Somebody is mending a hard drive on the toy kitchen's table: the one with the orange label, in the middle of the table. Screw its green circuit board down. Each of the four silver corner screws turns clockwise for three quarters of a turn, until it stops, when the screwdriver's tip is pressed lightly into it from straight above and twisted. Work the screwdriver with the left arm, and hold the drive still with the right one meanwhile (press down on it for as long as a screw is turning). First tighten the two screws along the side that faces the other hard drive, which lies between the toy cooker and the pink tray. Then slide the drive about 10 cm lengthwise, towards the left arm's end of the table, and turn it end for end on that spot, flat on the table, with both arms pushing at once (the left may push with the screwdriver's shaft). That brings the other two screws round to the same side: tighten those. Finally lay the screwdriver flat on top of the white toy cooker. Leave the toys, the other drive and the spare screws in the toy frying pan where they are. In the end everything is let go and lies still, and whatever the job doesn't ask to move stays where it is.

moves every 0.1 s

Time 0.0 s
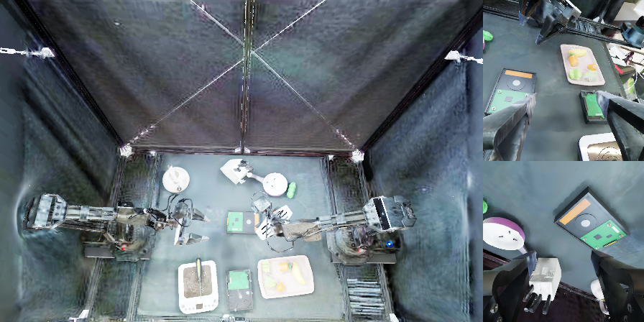C563 R529777327479589540423510437065 L475759311594533490500471404064

L498502498504504499481
L497504496508508498481
L496505495512511496488
L495507495515513496500
L494509494516515496500
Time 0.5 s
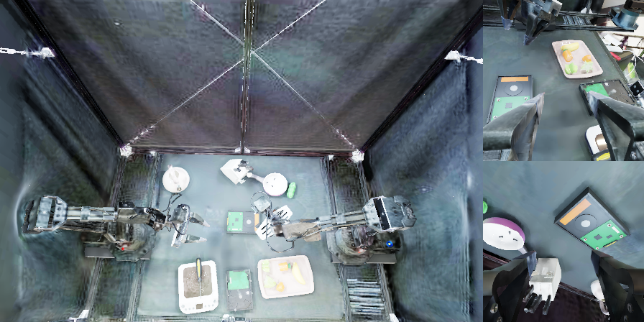C563 R529777327479589540423510437065 L473762308593531480483486402046

L493511494515516497500
L492513493514517498500
L492514492513517498500
L493515493512518499500
L492517493511519500500
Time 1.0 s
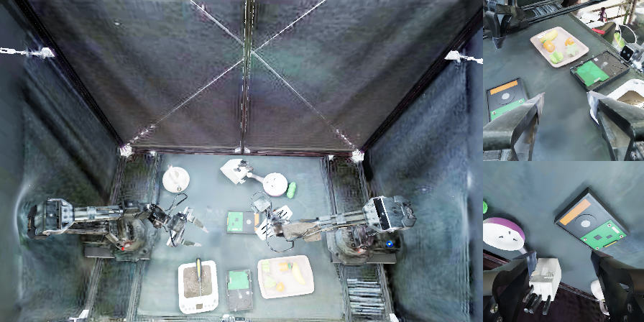C563 R529777327479589540423510437065 L470769304585536462457507410046

L492518493509520501500
L493516493507521501500
L496514494505521501500
L496514494503521501500
L496515495501521502500
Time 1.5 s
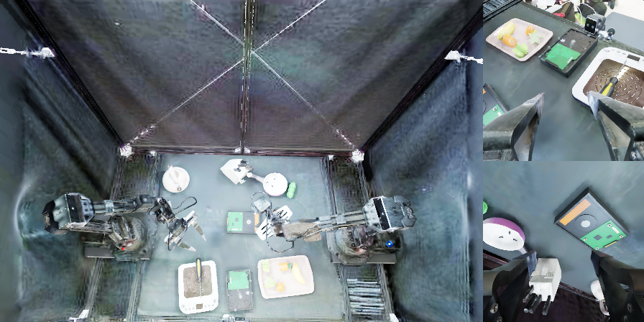C563 R529777327479589540423510437065 L465778299566543439429512431046

L496514495499522502500
L497514496497522502500
L497514497496521502500
L497514497495521502500
L497513498495519502500
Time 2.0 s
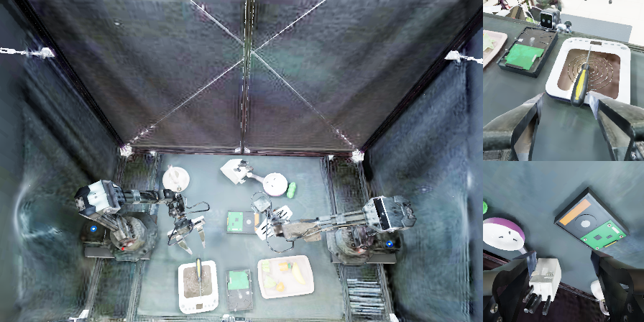C563 R529777327479589540423510437065 L462787296539543418409504459046

L499507500496513501500
L500506500496511500500
L500505499496510499500
L500505499496510499500
L501503499497509499500
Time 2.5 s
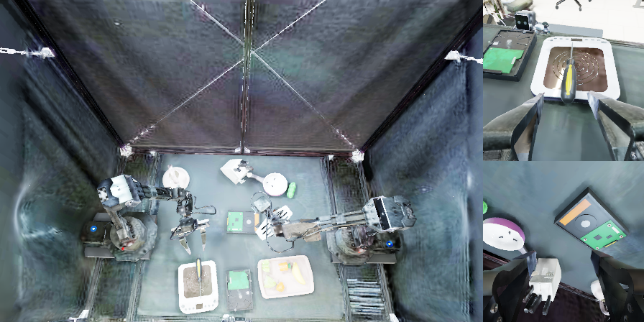C563 R529777327479589540423510437065 L460791295523538410403499475046

L501500499498506499500
L501501498498507498500
L500502498498508498500
L500503498497508499500
L501500499498505499500
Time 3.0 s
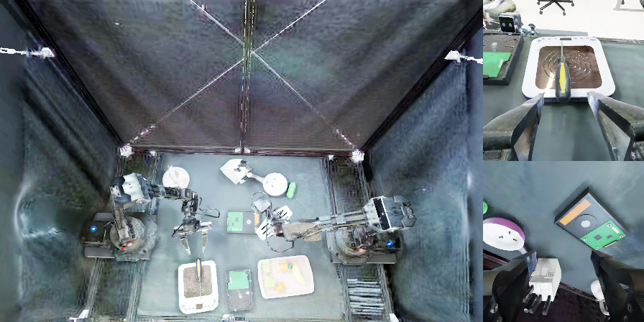C563 R529777327479589540423510437065 L459794294513535407401497485046

L502497499499503498500
L502496500
L503495501
L503495501
L503495500
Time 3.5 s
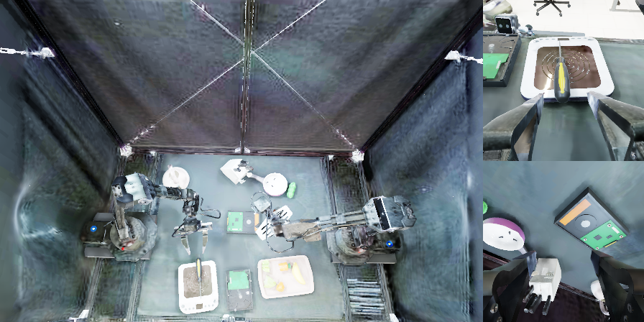C563 R529777327479589540423510437065 L459794294511535407401497487046

L503496500
L502496500
L501497500
L501498501
hold
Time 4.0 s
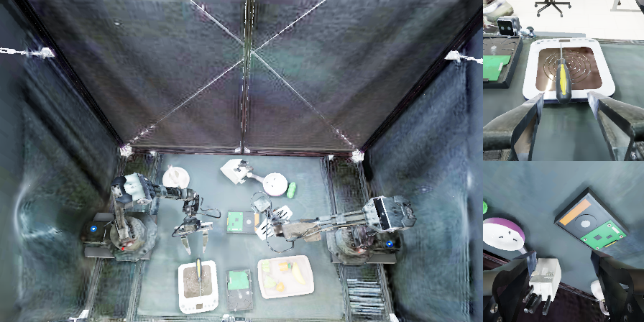C563 R529777327479589540423510437065 L460793294511535407401499487046

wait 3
L502505491
L504510481
L504515475
L500518476
L498517481499499503500
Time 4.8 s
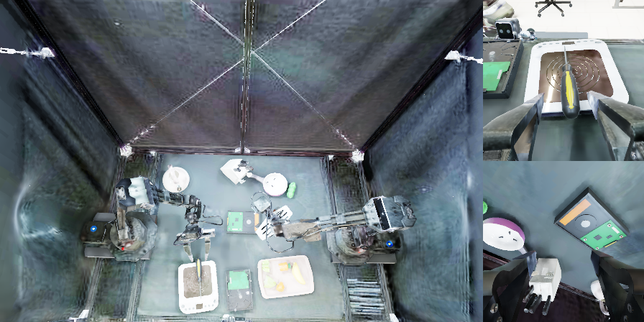C563 R529777327479589540423510437065 L463796287512535407401502488046

L498515485499499503500
L498513489499499503500
L496512490500499503500
L495511492
L494511491499500503500
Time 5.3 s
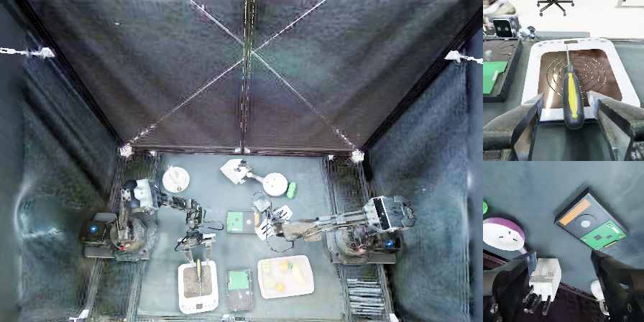C563 R529777327479589540423510437065 L464800283513535407401502487046

L495510494499500503500
L495510494499500503500
L495510494
L495508495500500503460
L494506497500500503460
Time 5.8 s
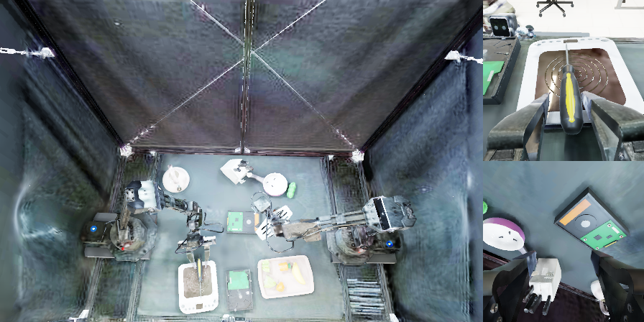C563 R529777327479589540423510437065 L464802282513534407401501487033

L494505499500500503468
L495505499500499503480
L495505499500500503480
L494505499500500503480
L496504499
L496505499
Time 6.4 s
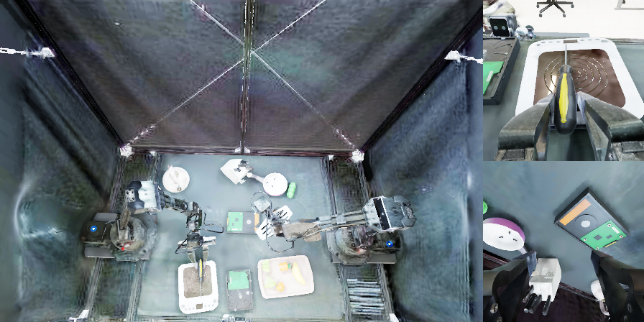C563 R529777327479589540423510437065 L463802281513534407401501487021

L496503500
L496504500
L497504500
L496503499
L496504499
L497503499
L497503499
L497503500
L497504500
L496503500
L497503499
R499502501497506504460 L497496499
R497505502493512508460 L496490500
R497507502491515510460 L497475500
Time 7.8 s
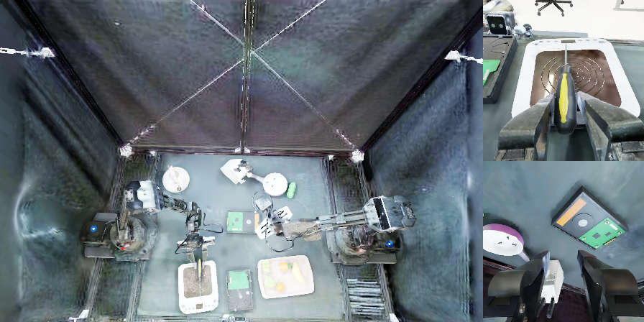C563 R528778327477590537417502444026 L462801281512535407401498486021

R497507504490516510467 L499462500
R497504503493512508479 L500465499
R497504503492513508500 L502476501502496495490
R497505503491515509500 L504484504504491493490
R496506503489517510500 L508486507507485491490
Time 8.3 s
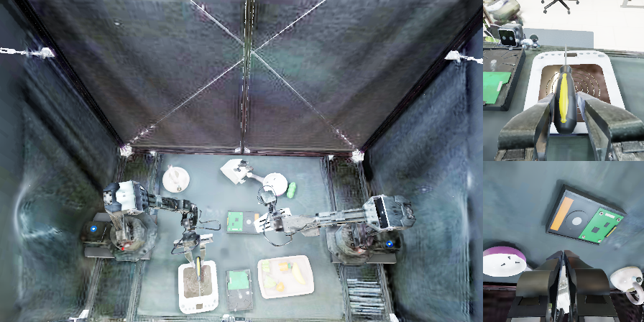C563 R527781328473591531408485464000 L462791282519538410402502481021

R496507504489517510500 L510486509509482490490
R496508504488517509500 L511485511510481489490
R496508504488517509500 L511485512511481488490
R497509504488518508500 L512486512511481488490
R496509504488518508500 L512486512511481489490
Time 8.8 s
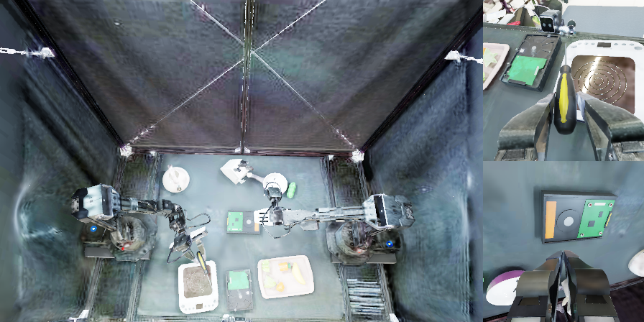C563 R525784329468592524405469491000 L466788286546547424411520459021

R496510503487518507500 L512485512511482490490
R496510503487518507500 L512483513511481490490
R496510504487518507500 L514482514510481490490
R496509503487517507500 L514483515510480491490
R496508503486517507500 L515483517509479494490
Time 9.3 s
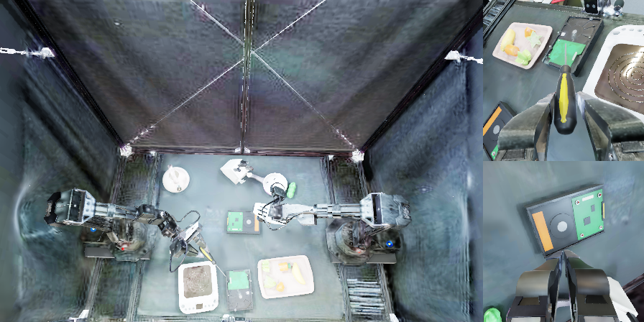C563 R523788331463591516411460523000 L471782292570550450430541442021

R496509504486518506500 L515483518508478496490
R496509504486518505500 L516482519506477499490
R496509504486518505500 L516482519504477501490
R496509503486518505500 L517480519502477503490
R496509503485518505500 L519478518500477505490
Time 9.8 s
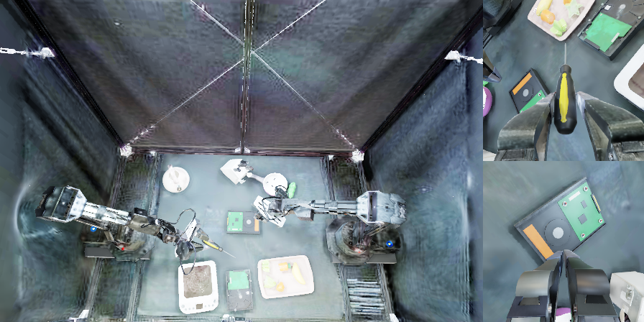C563 R520792332457590506427462556000 L476778302581557485452548426021

R496510504485518504500 L519478517499478507490
R496509504485518504500 L519479515498479507490
R496509504485519503500 L518482513496480509490
R496509503484518503500 L517482512495480510490
R496508503484518503500 L516484511494481511490
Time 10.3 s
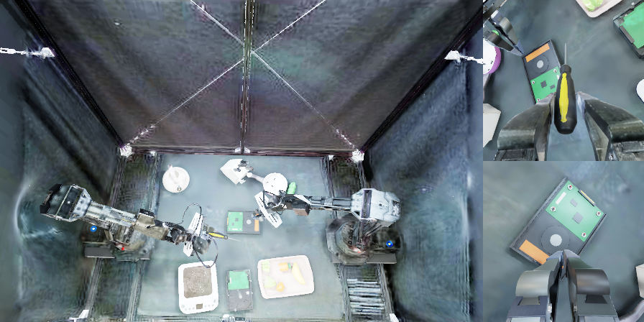C563 R518796333454589498447474581000 L481774310571570509471540413021

R496508504484518503500 L516484510493482511490
R496509504484518502500 L516485509492483512490
R495508503484518502500 L516485511491483512490
R497507502484517501500 L516485514490483512490
R497505502483517501500 L515486514489484512490
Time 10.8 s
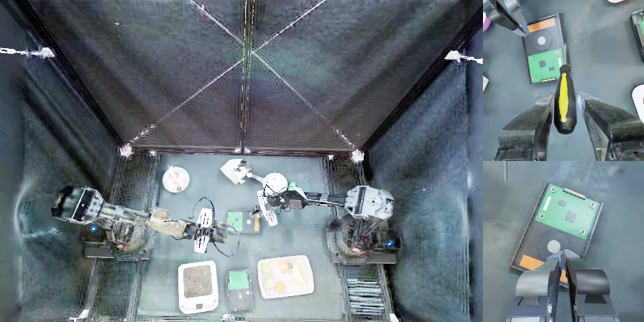C563 R517799334450586490470494595000 L484772313549586515487524404021

R497502502489512501500 L515485513488485512490
R498500501494506501500 L515485513488486511490
R498498500498502501500 L515486513487487511490
R499498501 L515486512487488510490
R499498500 L513488509490491506490
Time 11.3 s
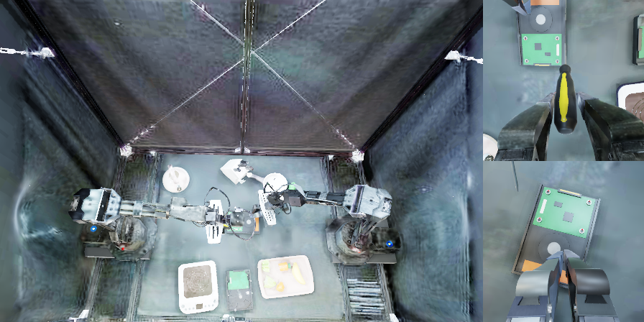C563 R516800335449585488477500597000 L487771318527596506504505400021

R499498500 L512488509492494504490
L512487508492495504490
L512487509491494505490
L511487509493495502490
L511488509492496502490
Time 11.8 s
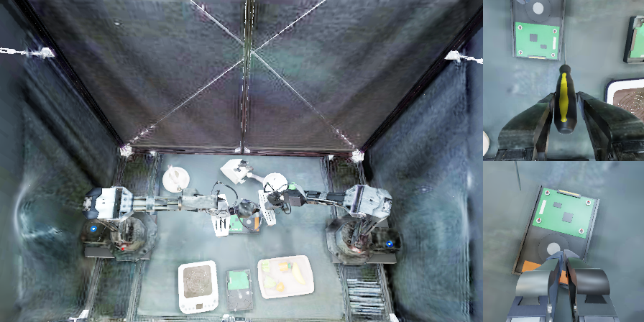C563 R516800335449585488478501597000 L488770319515599495512493401021

L512488509491496503490
L510488508490473503490
L508488507491451504490
L508488504492439504490
L508489504492438504490
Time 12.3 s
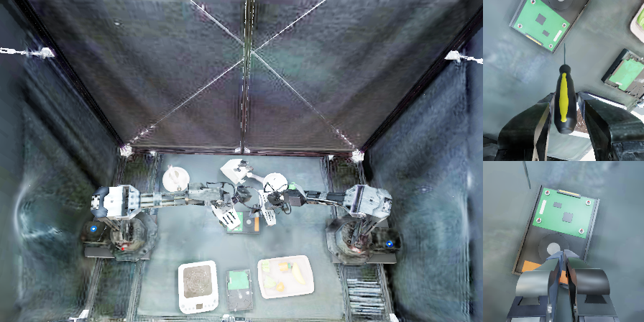C563 R516800335449585488478501597000 L490770320510599489567485427021

L507489505492437503490
L507489506493437503490
L506490506493437504490
L504490505492437504490
L503490505496460501490
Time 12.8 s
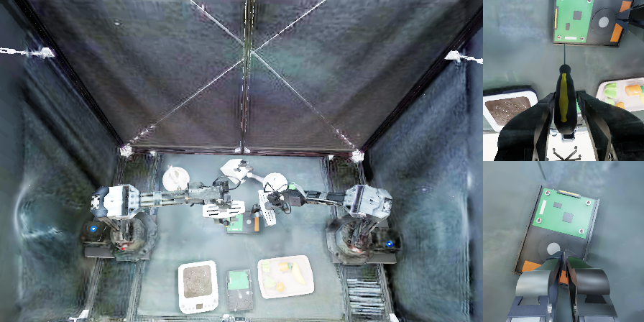C563 R516800335449585488477501597000 L491770321510599488599491510021

L503490506499483498490
L502489505501496497490
L502489505501498497490
L502489505501499497490
L502489505501499497490
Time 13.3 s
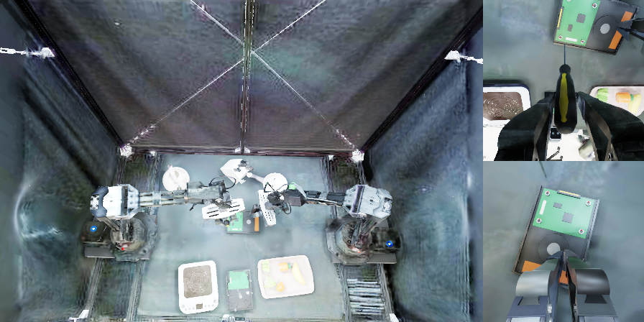C563 R516800335448585488477500597000 L491769321511599488597492524021

L502491504501499497490
L502493504
L502496502
L502497501
L502497500
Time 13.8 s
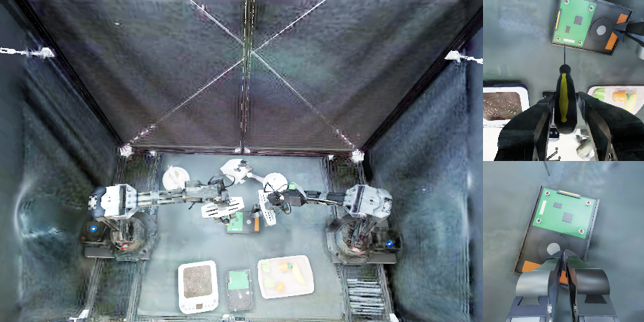C563 R516800335448585488477500597000 L491768322512599489596491525021

hold
hold
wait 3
L500500499496477503490
L501499500493454505490
L500501500491441507490
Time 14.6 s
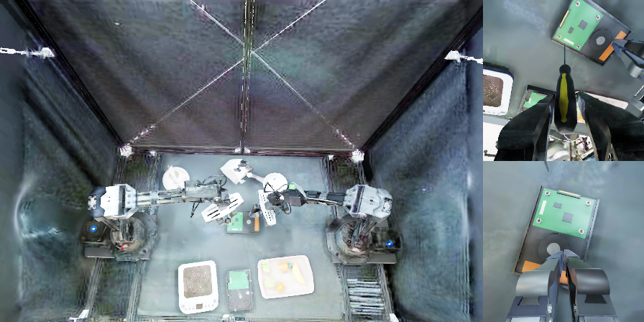C563 R516800335448585488477500597000 L492767322513599489581495559021

L498502500490439507490
L497504500493462505490
L496505498497485504490
L496506498499497503490
L495507498
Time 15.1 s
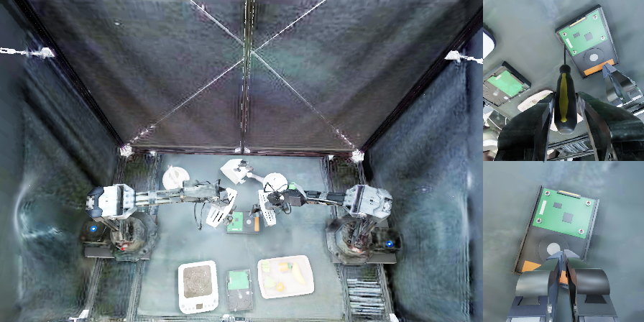C563 R516800335448585488477500597000 L493766323515598490548502588021

L495507497
L496506497
L496505497
L498504498
L499502499
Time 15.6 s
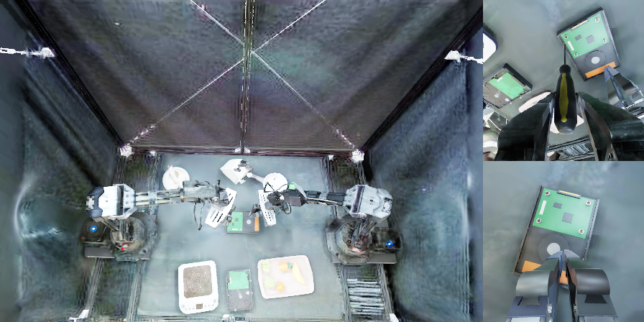C563 R516800335448585488477500597000 L492767323514599489548503588021

L499503499
L500503499
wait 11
R503504500 L509504502
R505508499 L518511503
R506510499 L527514505
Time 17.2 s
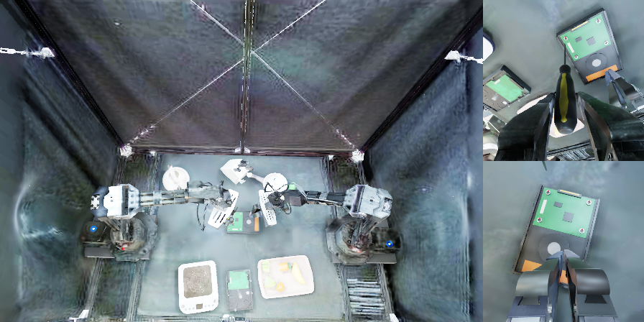C563 R516800335448584488477500597000 L494771323511599489548504588021

R506509500 L529512505501500498490
R505509499 L526509505
R504508499 L518504504
R507512498 L515502503
R508515498 L515502503501501498490
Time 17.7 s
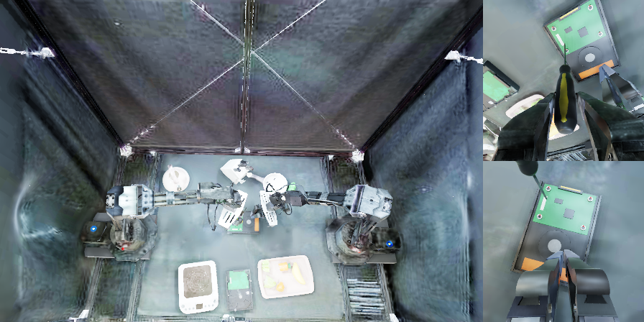C563 R518802334447584488477500597000 L502776324512599489547504588021

R509516498 L514502503
R509515498 L510500500
R508515498 L506499499
R508514498 L505498498
R506512499 L503498499
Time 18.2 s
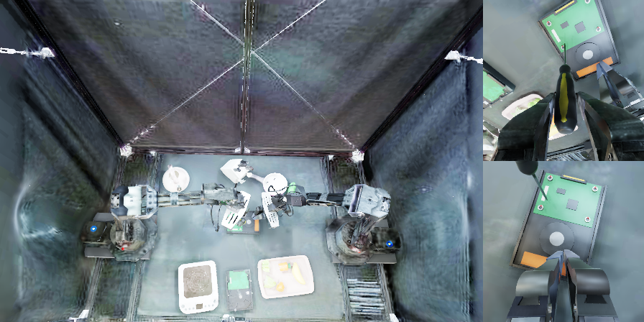C563 R520805334447584488477500597000 L505778324512599489548503588021

R506512499 L502499499
R507513498 L502500499
R507511498
R505509499
R504507500
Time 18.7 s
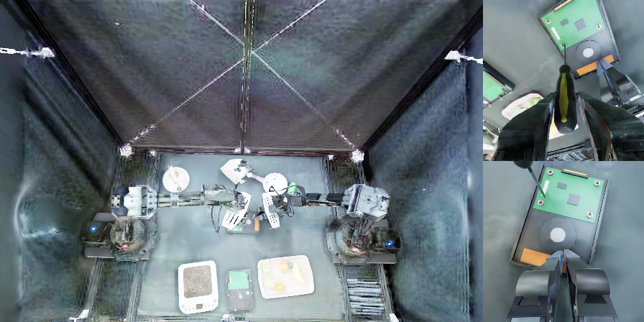C563 R520807334447584488477500597000 L506778324513599490548503588021

R504507499
R504507499
R504507498 L500498500
R503505499
R501503499
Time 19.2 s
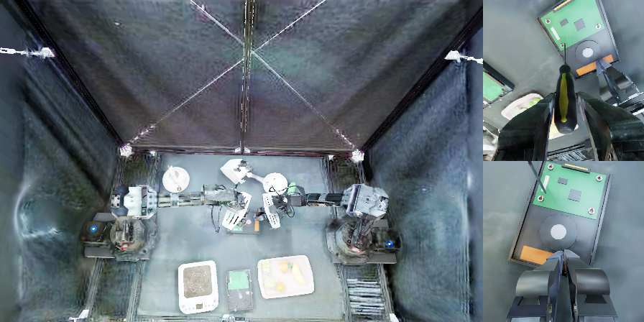C563 R521808334448585488478500597000 L506778324513599490548503587021

R501502500
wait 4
L500497502
L500494504
L500493505501501499490
L502491507
L502493504
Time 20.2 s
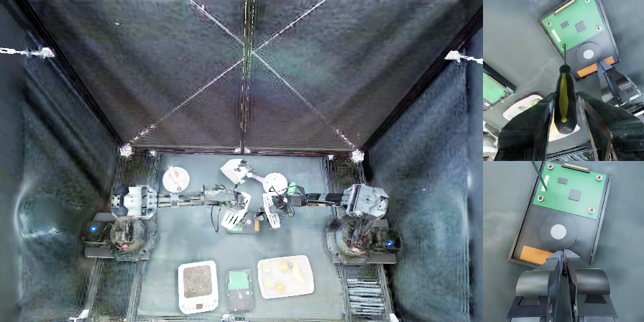C563 R521808334448585488478500597000 L505778324512599490549503587021

R501502500 L503496502
L503498501
L502499501
hold
hold
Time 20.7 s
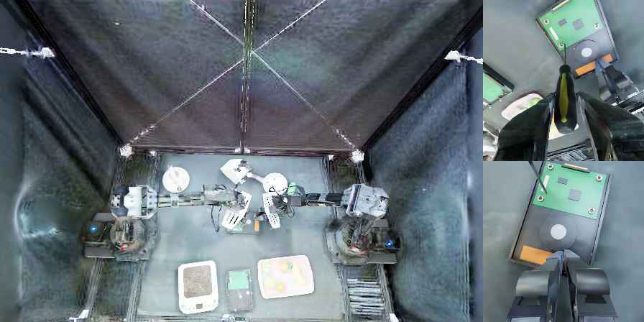C563 R521808334448585488478500597000 L506778324513599490549502587021

hold
L500498500
L499498500
hold
L500498500
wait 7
R501502500 L502501497
R501502500 L503502496
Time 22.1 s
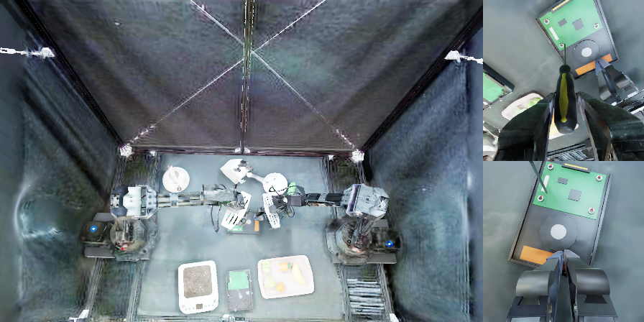C563 R521808334448585488478500597000 L506778324514599491549502587021

R502503500 L504503493
R502504499 L504503495
R502504500 L503505496
R504506499 L503506497
R504507499 L502507499
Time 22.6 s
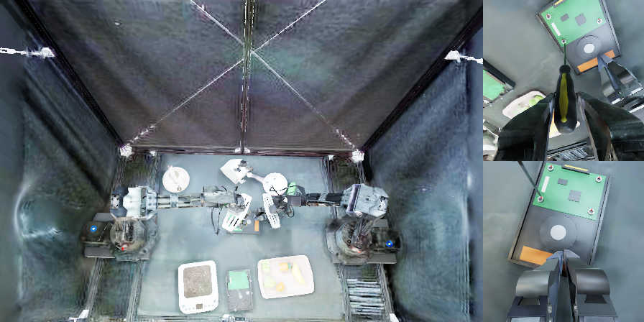C563 R521808334447584488477500597000 L506777322515598491550501587021

R505508498 L501508500
R506509499 L500509500
R506508499 L500508500
R506509499 L500507500
R506508499 L500507499
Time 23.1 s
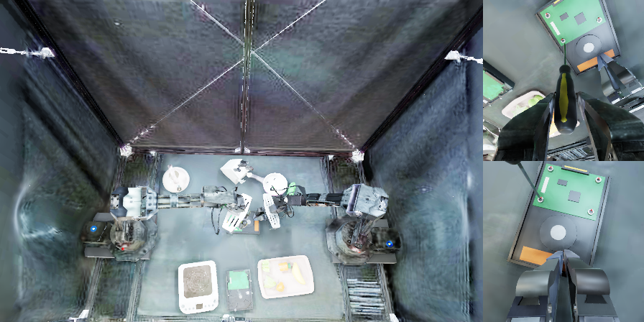C563 R521808334446583488478500597000 L507778322515598491549501587021

R506509499 L500507499
R506509499499501497500 L501505500
R506509498499500497500 L500504500
R506509499
R506509499
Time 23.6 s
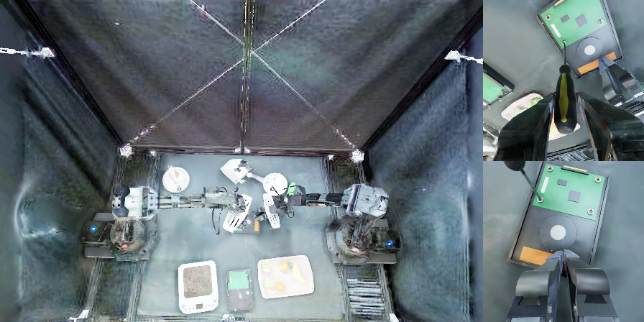C563 R521808334446583488478500598000 L506780322514599491549502587021

R506509499
R506508499
R506509499
R506509499
R506509499
R506509499
R506509499
R506509498
R506509498 L500499500
R506508499 L500498500
R506509499 L500497499
R505508499 L499498499
R507509499 L500498499
R506509499 L500499499
R506508500
R506508499
R506509499
R506508499
R506508500
R506509499
R506509499 L500498500
R506509499
R506509499
R506508499 L500498501
R506509498 L501497501
R505508500
R506509499
R506508499 L501499500
R506509499
R506509499
R506509499 L500501500
R506509499
R506508498
R506508499 L500503500
R506509499 L500504499
R506509499 L498504500501500502490
R506509499 L497505501502500504490
R506508499 L496505501502500506490
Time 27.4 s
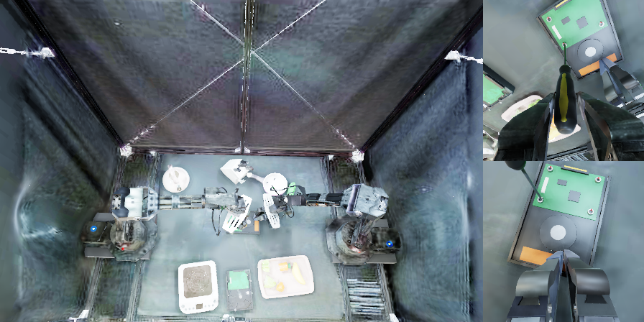C563 R521808334446583488478500598000 L506780322512599492549501587021

R506509498 L498505501502500506490
R506509499 L499505502503500507490
R506509499 L499504502503500507490
R506509499 L499504501503500506490
R506509498 L499505501503500506490
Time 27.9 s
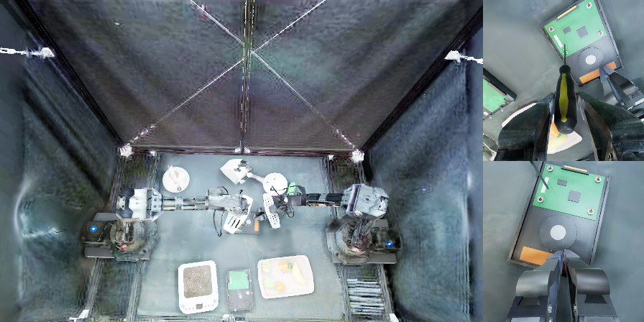C563 R521808334446583488478500598000 L505780322505600496549502587021

R506509499 L499505502503499507490
R506508499 L499505501503499507490
R506509498 L499505501503500507490
R506508499 L499504501503500506490
R506508498 L499505502504500506490
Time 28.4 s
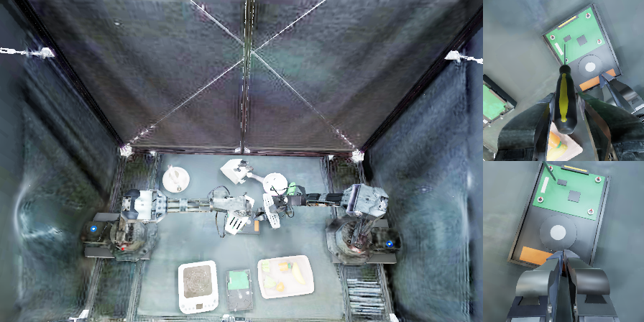C563 R521808334446583488478500598000 L504779323497600500549502587021

R506509498 L499505501504499507490
R506509499 L500505502502499505490
R506509499 L500505501501500503490
R506509499 L500505501
R506509499 L501505501
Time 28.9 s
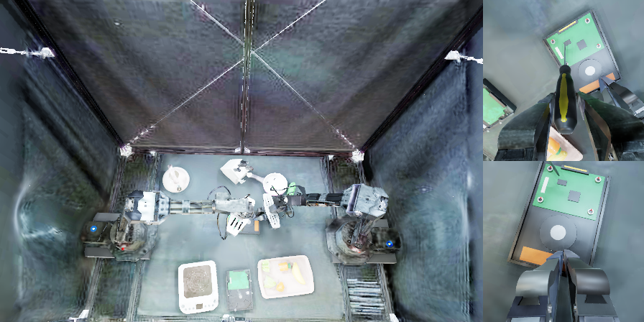C563 R521808334446583488478500598000 L503780323492600503548501588021

R506509499 L501504502
R505508499 L501503501
R506509499
R506509498
R506508499
R506509499
R506509498
R506509499
R506508499
R506508499
R506509499
R506509499 L500500500500516500490
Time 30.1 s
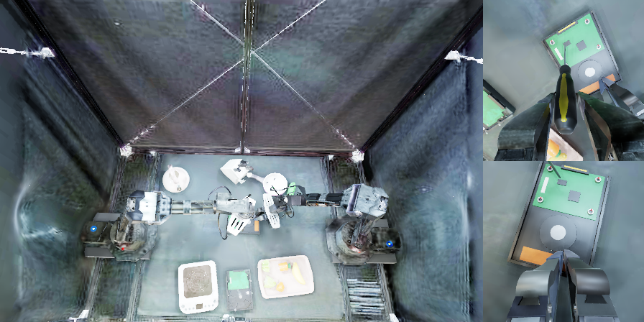C563 R521808334446583488478500598000 L504780323491600503551501586021

R506508499 L499500501500532500490
R506509499 L501500501500549500490
R506509499 L501500502500558500490
R506509499 L501500501500563500490
R506509499 L501501501500563500490
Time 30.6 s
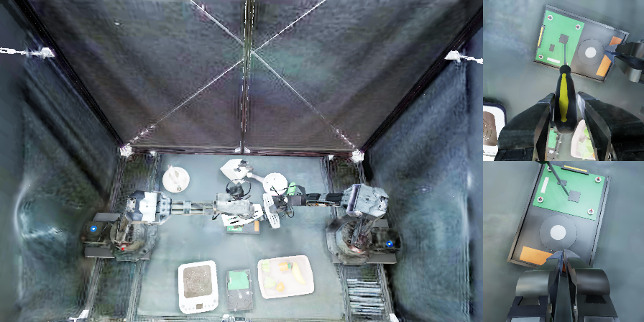C563 R521808334446583488478500598000 L505781324495600507598504521021

R506508498 L500500501501563499490
R506509499 L499500500501564499490
R506508499 L499498500500564499490
R506509499 L500496499500564498490
R505508500 L502495499499563498490
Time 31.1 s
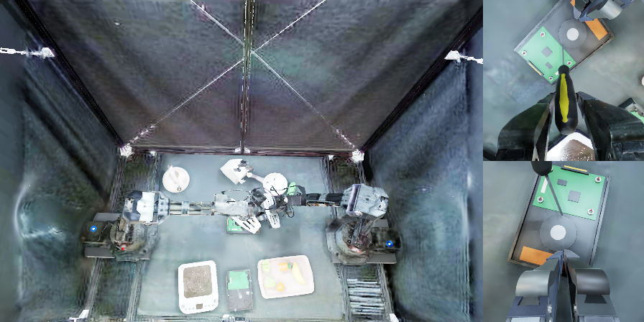C563 R521808334446583488478500598000 L504782324500600507568505426021

R506509499 L505496497498563497490
R506509499 L501497497499563498490
R506508499 L501496498499563498490
R506509499 L500496497499563498490
R506509499 L499496498498563499490
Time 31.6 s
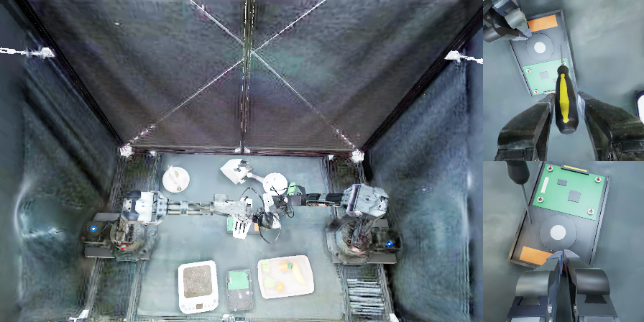C563 R521808334446583488478500598000 L505782322504600500470501405021

R506509499 L498496500498563499490
R506508499 L498495501498562498490
R506508499 L498495496498562499490
R506509499 L497495491497563500490
R506509498 L497496489497564500490
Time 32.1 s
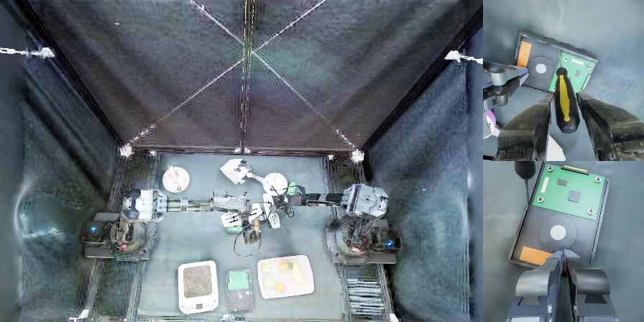C563 R521808334446583488478500598000 L504781324501600496403499475021

R506508499 L497497490497564500490
R506509499 L498498492498564501490
R506508499 L499498494498564501490
R506509498 L499500496498559501490
R506508499 L498501496499555501490
